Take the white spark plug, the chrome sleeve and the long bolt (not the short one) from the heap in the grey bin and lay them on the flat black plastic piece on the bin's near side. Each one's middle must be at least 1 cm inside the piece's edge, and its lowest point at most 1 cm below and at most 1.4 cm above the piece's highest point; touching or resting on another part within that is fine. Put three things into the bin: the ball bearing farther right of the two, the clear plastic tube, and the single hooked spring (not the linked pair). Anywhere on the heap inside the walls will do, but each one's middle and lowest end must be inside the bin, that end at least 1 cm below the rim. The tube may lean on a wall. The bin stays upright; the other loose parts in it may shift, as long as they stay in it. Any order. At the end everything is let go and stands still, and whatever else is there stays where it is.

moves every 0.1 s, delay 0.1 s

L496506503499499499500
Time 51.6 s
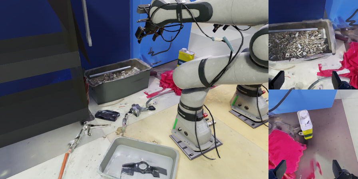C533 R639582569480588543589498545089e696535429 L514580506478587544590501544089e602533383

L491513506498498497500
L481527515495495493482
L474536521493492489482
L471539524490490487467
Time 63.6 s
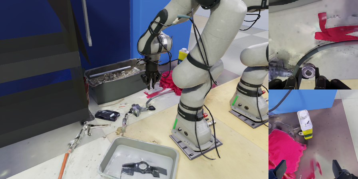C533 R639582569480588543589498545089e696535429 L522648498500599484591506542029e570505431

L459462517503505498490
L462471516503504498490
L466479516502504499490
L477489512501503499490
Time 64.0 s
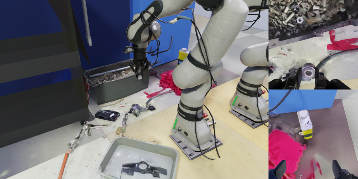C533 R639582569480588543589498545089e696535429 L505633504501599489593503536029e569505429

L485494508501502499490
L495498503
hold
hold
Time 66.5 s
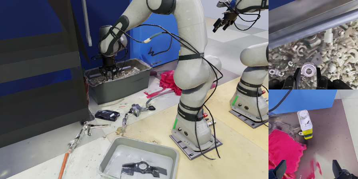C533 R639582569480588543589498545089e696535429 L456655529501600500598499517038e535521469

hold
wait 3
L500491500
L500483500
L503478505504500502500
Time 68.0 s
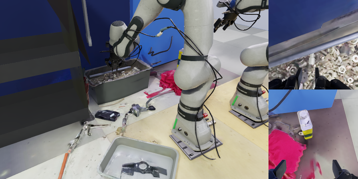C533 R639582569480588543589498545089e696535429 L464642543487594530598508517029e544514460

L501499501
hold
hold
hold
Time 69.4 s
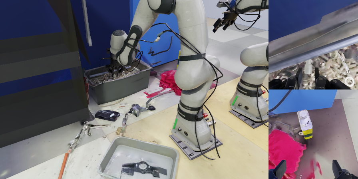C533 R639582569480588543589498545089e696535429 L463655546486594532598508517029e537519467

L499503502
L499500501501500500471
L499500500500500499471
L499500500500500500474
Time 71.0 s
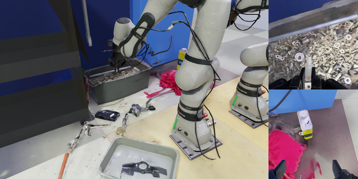C533 R639582569480588543589498545089e696535429 L469632522483594531596509527016e556507444

L501494479499497501490
L500498492
L499500497
hold
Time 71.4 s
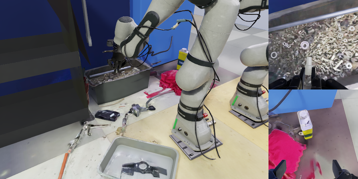C533 R639582569480588543589498545089e696535429 L470630515481594529595510531016e562506438

hold
L500498493500499500490
L500496485500498500490
L500494464500495500490
L501493450500494499490
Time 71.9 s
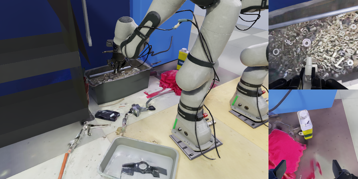C533 R639582569480588543589498545089e696535429 L470629510480594529594510533016e564505435

L499501440501491499490
L497508440502489500490
L493526444501489501490
L491536450501488500490
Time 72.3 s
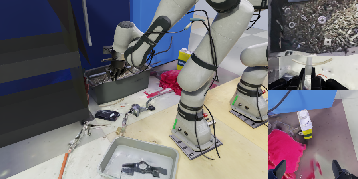C533 R639582569480588543589498545089e696535429 L469631485476593527588508547016e570506427

L487547458500488500490
L485552464499488501490
L487553469499490501490
L487554469499490501490e449518583
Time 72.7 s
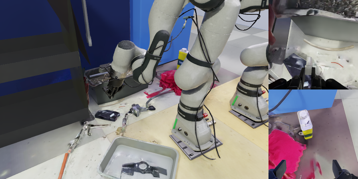C533 R639582569480588543589498545089e696535429 L465649469473593523579508561016e557506432

L488552472499492502490e457522586
L490555477499494503490e459527588
L491546489499496504490e466527576
L490536496500497505490e474524561
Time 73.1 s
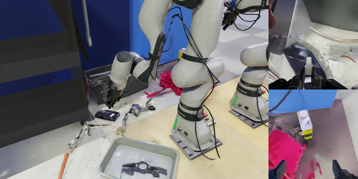C533 R639582569480588543589498545089e696535429 L465661461474594521576506565016e546510448

L490522499500498505490e484517538
L493508500500500503490e493508516
L498498500501500501514
L500500500500500500512
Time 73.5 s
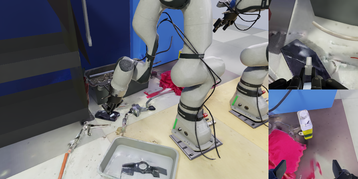C533 R639582569480588543589498545089e696535429 L463669461470593520574510567016e540515461

L500500500500500500512
L501500501500500500505
hold
hold
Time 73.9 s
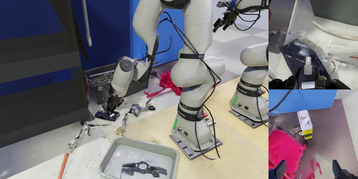C533 R639582569480588543589498545089e696535429 L463669461470593520574510567028e541515461

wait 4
L500499500
hold
hold
hold
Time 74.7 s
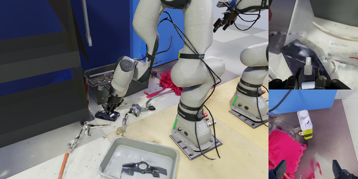C533 R639582569480588543589498545089e696535429 L463668461470593520574510567028e541514460

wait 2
L501491499
L502482498
L505474504505505497500
L507474509508511494500
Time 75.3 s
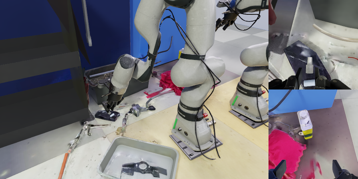C533 R639582569480588543589498545089e696535429 L463664461470593521575509566028e544512454

L508479513510518494500
L508483517511523497500
L508490519511524499500
L506494519511524501500
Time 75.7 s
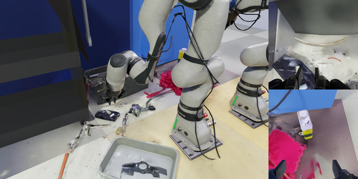C533 R639582569480588543589498545089e696535429 L467655468485590542591496542028e549507437

L505498521512525503500
L504500520512526504500
L504504522513526505500
L504506524514525506500
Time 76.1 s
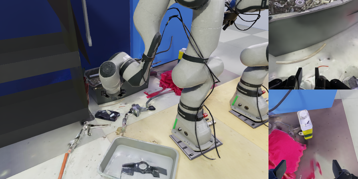C533 R639582569480588543589498545089e696535429 L471654478501580560600497502028e545509442

L503511523515522507500
L503514524515520507500
L501512519511512503500
L499510514506505500500
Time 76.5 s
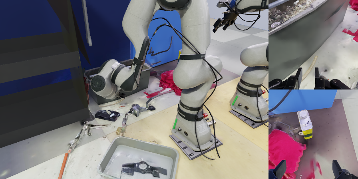C533 R639582569480588543589498545089e696535429 L474658487516567573595509471028e534516455

L498503508503501500500e493504499
L499501503e497500495
L498500499
hold
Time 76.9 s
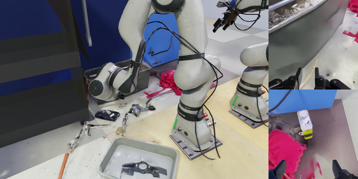C533 R639582569480588543589498545089e696535429 L473659490517564575595510470028e530519457

hold
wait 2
L500506502
L500512505
L500523510
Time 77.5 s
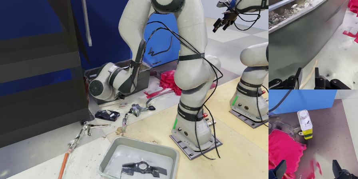C533 R639582569480588543589498545089e696535429 L474661491518564575595510469028e528519457

L500530514
L498524511e471505451
L498516507e473504437
L498510506e480504442
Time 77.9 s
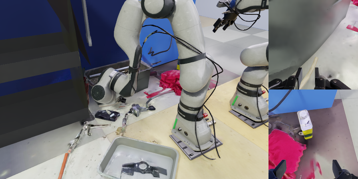C533 R639582569480588543589498545089e696535429 L474670494518565574595508470028e521523451

L497508509e484506454
L498505506499502502500e491504472
L499502501498502502500
L503500500494506502500
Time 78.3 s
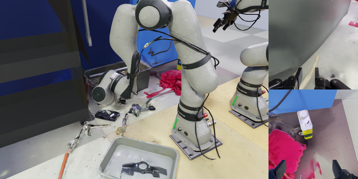C533 R639582569480588543589498545089e696535429 L474673496518565574594511468028e516524437

L505500499491509504500
L505500497490509504492
L505501496491508503492
L503501497495505501474
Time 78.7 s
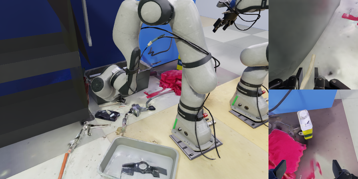C533 R639582569480588543589498545089e696535429 L475673495522575563589511456023e519522440

L500500499499501500480e500500497
L500500498500500500482e498501494
L501501498500500500491
L501503499
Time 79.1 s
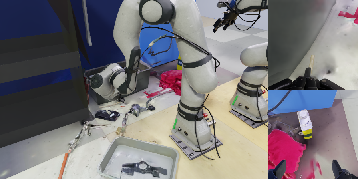C533 R639582569480588543589498545089e696535429 L475673495523576561588511453000e520521440

L502503500
L501503500
L501503499
L501503499
L501503500
L501503500
L501503500
L501503500
L501495497
L500487495
L502469493
L503455493
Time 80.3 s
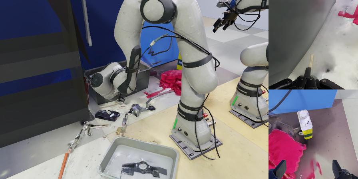C533 R639582569480588543589498545089e696535429 L475670494523577560588511453000e524519439

L513444489500499502500
L521441486500498503500
L526438493500498505500
L523438503500498505500
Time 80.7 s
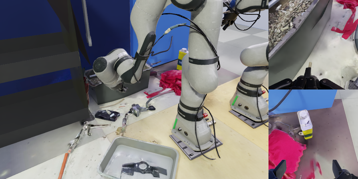C533 R639582569480588543589498545089e696535429 L480647490518578560588514455000e548509439

L515449518500497505500
L508459527500498505500
L501476526500498503500
L498486519
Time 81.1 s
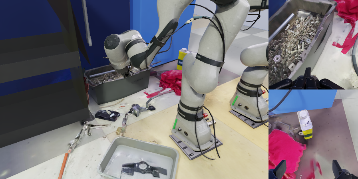C533 R639582569480588543589498545089e696535429 L485627498510579560588521458000e574506440

L498495508
L499498504
hold
hold
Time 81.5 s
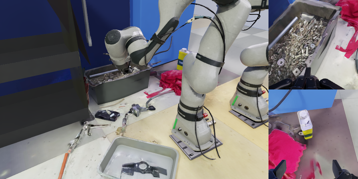C533 R639582569480588543589498545089e696535429 L485625501509579560589521459000e576506440

L500498501
L500498501
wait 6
L499506492499497500514
L497512485498493499506
L489529473497482496526
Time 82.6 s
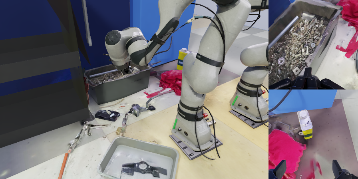C533 R639582569480588543589498545089e696535429 L484627499508579560590520461007e575506440

L481539468496473493518
L472549472496468492540
L466547483497465491533
L461545496499467493527
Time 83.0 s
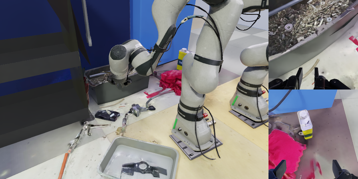C533 R639582569480588543589498545089e696535429 L475643487492582556600508502031e563506441

L458543502500470494518
L466531507501480497509
L477519507501490499500
L491505503501496500500
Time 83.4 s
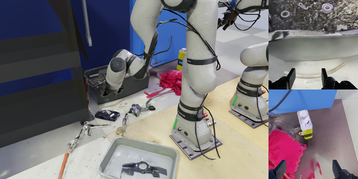C533 R639582569480588543589498545089e696535429 L461658487479583551592500538054e539511442

L498502500
hold
hold
L499507502
L498514504
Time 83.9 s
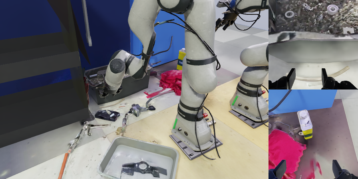C533 R639582569480588543589498545089e696535429 L459659488477583551592500540054e536512442

L496526508
L495533509
L496528506
L496518502
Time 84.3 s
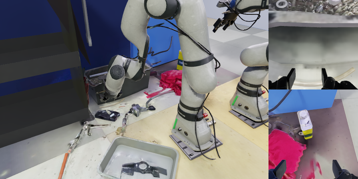C533 R639582569480588543589498545089e696535429 L459670490478583551592500540054e526517443

L497509501
L499509502
L499506500
L499502498
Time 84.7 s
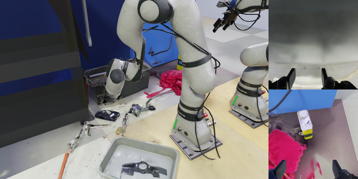C533 R639582569480588543589498545089e696535429 L458675491478583551592500540054e521521443

L502499495500498500500
L505499493500496500500e507496506
L508499491499492500500e510495508
L510499493500489500500
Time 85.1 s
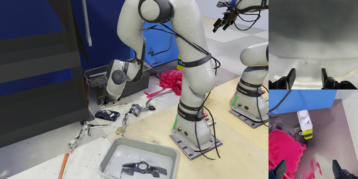C533 R639582569480588543589498545089e696535429 L459675488475583550589500545054e522520444

L511499492500489501500
L509499490500489501500
L507499494500492501500
L505499498500495501500e509497512
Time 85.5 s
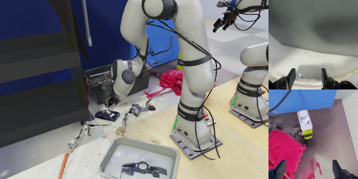C533 R639582569480588543589498545089e696535429 L463675485468583545581500559054e526518446

L501492499500499500500e514494511
L500483503500502500500
L503480503499513498495
L509484502498523498495
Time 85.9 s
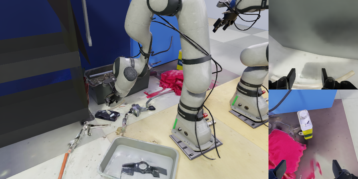C533 R639582569480588543589498545089e696535429 L464670486468583545582501557053e531516448

L514489503500529496484
L514488503502529497488
L513491503503529498480
L513492503504529499490
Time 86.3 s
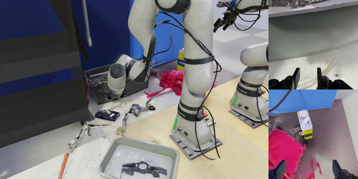C533 R639582569480588543589498545089e696535429 L469665488491584554598499518037e535513444

L512493503507529500487
L512492503509529501500
L512494502510526501500
L513494503510524501500
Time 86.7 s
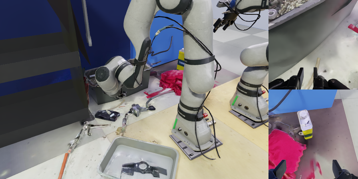C533 R639582569480588543589498545089e696535429 L475662490515577562597502475023e533513441

L511494503508517501500
L507496501505510500500
L504498500502504500500
hold
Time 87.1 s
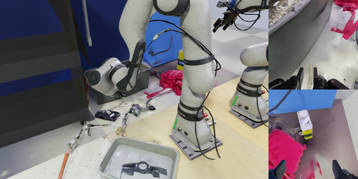C533 R639582569480588543589498545089e696535429 L479659491527571565589507455023e530515440

hold
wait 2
L500507501498501501500
L500514502497502501500
L501525506495502502500
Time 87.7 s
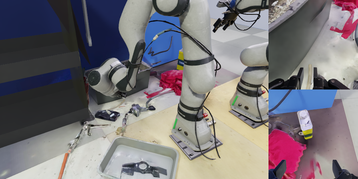C533 R639582569480588543589498545089e696535429 L479661491528572564588507454023e529515440

L501531508493503503500
L501525508495502503500
L500516508
L499509503
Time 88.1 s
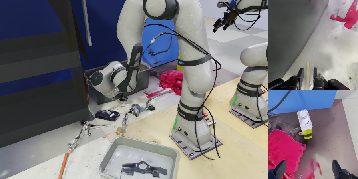C533 R639582569480588543589498545089e696535429 L480671494528577557587506450023e524519444

L500508502
L499504503e494503494
L499501502e496502492
L499500499500499500477
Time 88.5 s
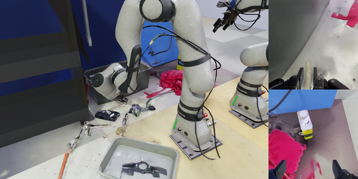C533 R639582569480588543589498545089e696535429 L480674495527577558587506450023e521521444

L501500499500500499477
L501501501500500500480
L500501500500500500489
L500495500500500500491
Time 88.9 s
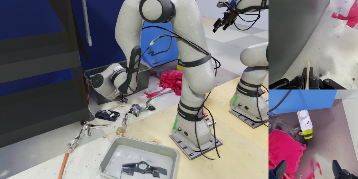C533 R639582569480588543589498545089e696535429 L480674495528577558587506451008e521520442

L501488500500500500492
L504475499500500500493
L507467497
L507473496
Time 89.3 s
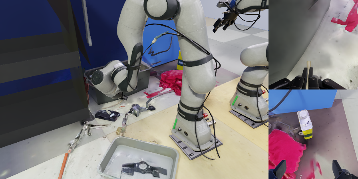C533 R639582569480588543589498545089e696535429 L481667495527576558587506451007e526518442

L505483496
L503495498
L501498499
hold
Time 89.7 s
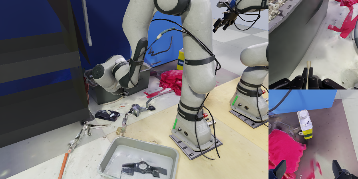C533 R639582569480588543589498545089e696535429 L482661494528577558587506451007e533514441

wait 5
L501494499
L503488498
L506475496500499501493
L508467495500497501493
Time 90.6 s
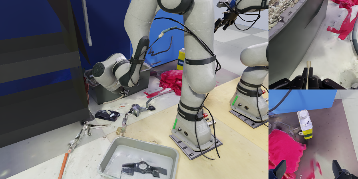C533 R639582569480588543589498545089e696535429 L483657494527577558587506451007e538512440

L510456497499495501493
L510451501499494501493
L507455510499493501493
L504462516498493501493
